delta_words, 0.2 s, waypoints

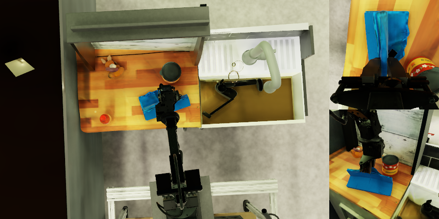R 9 1337 95, -1 100 0, -31 0 95, 9. Camera 1412, 0 100 5, 100 0 0

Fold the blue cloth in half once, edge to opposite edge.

R left 5 down 8 away 14 tipaway 1 ccw 1 tipright 1 close 9
